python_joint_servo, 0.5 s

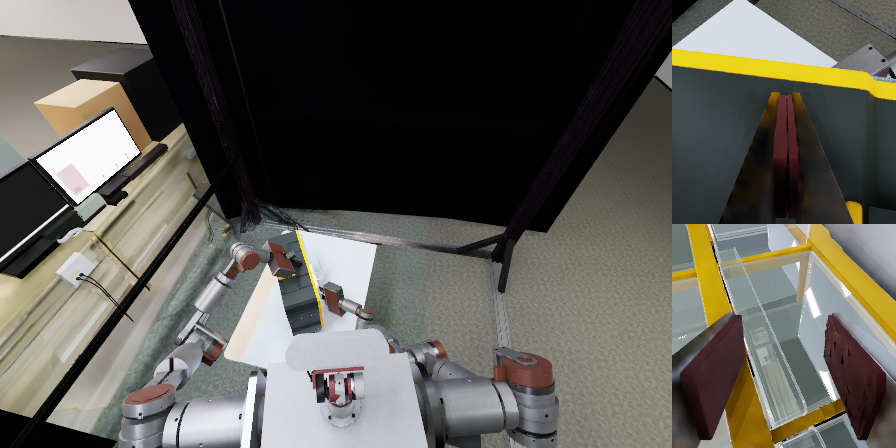R joints 131 -108 -94 -8 109 30 -32, 623 82 89, 61 72 -32, -37 -10 -92, 37. L joints -127 -80 129 -92 -50 74 23, 622 145 330, 26 -63 -73, -92 -38 0, 0. Camera -121 0 1387, 67 -2 -74, -6 -100 -3
right.servo_j([2.295, -1.877, -1.649, -0.137, 1.900, 0.522, -0.564])
right.gripper.move(0.037)
left.servo_j([-2.221, -1.394, 2.250, -1.601, -0.864, 1.300, 0.401])
left.gripper.move(0.000)

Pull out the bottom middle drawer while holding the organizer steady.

right.servo_j([2.297, -1.877, -1.652, -0.141, 1.893, 0.521, -0.544])
right.gripper.move(0.026)
